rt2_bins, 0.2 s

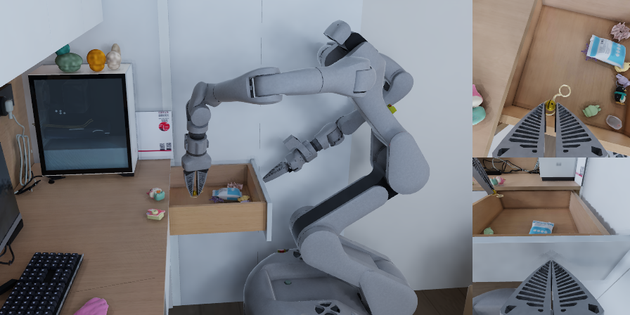R 221 -243 -54, 82 0 -57, -1 -100 -1, 0. L 527 -4 8, 5 -23 -97, -97 -24 0, 18. Camera 561 1720 768, -10 -93 -34, -99 11 0

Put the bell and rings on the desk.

0 128 128 128 128 128 128 255 159 155 149 133 130 171 255
